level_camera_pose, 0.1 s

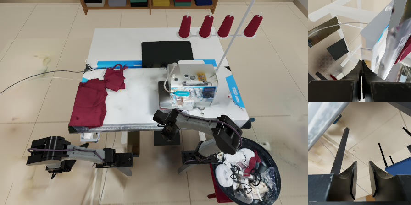R 92 915 292, 7 99 8, 79 -1 -61, 24. L -430 1026 279, 0 55 83, 8 -83 55, 0. Camera 971, 1 86 51, 100 -2 0
R523729323507599508579499439024 L392756320500555583508417555000

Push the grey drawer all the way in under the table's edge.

L396756322503551586501414551000
